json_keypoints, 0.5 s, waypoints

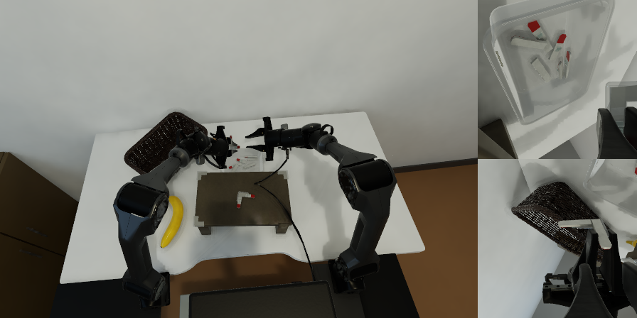R 420 -40 173, 30 81 -50, -86 1 -50, 29. L 427 20 129, 40 -55 -73, 87 -2 49, 14. Camera -108 25 924, 52 -2 -85, -7 -100 -2
{"right": {"points": [384.1, -137.8, 233.2, 441.3, -40.5, 185.4, 398.7, -40.2, 160.5]}, "left": {"points": [378.6, 85.6, 216.8, 441.9, 19.6, 137.2, 411.8, 20.2, 120.4]}}

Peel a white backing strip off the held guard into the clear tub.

{"right": {"points": [388.4, -129.9, 224.8, 444.0, -31.7, 176.8, 400.3, -32.1, 151.7]}, "left": {"points": [382.0, 85.0, 222.5, 440.5, 18.0, 141.4, 423.1, 17.7, 131.5]}}
